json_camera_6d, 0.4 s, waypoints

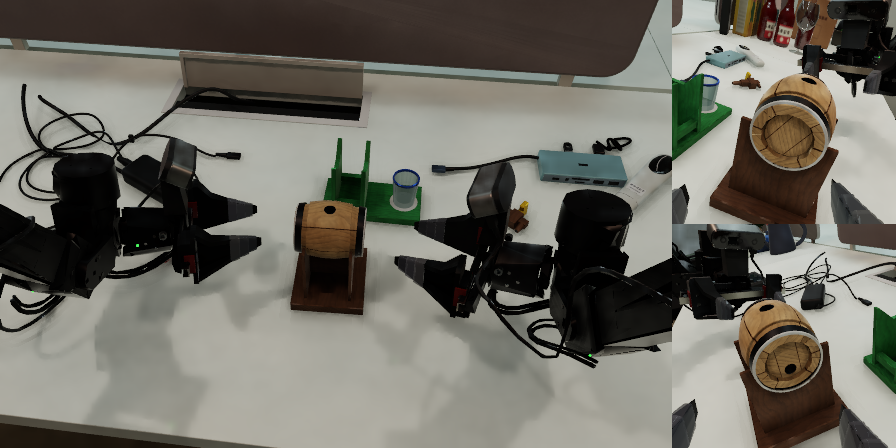R 88 24 661, -92 -20 33, 38 -48 79, 74. L -104 3 705, 98 -6 17, 18 51 -84, 73. Camera 611, 0 -69 -73
{"right": {"position": [0.088, 0.024, 0.661], "rotation": [-0.004, -0.854, -0.521, 0.383, -0.482, 0.788], "gripper": 0.074}, "left": {"position": [-0.104, 0.003, 0.705], "rotation": [0.041, -0.861, -0.507, 0.177, 0.505, -0.845], "gripper": 0.073}}

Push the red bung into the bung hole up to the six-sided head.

{"right": {"position": [0.124, 0.032, 0.636], "rotation": [-0.053, -0.963, -0.264, 0.697, -0.225, 0.680], "gripper": 0.088}, "left": {"position": [-0.141, -0.002, 0.727], "rotation": [0.138, -0.967, -0.214, 0.513, 0.254, -0.820], "gripper": 0.033}}
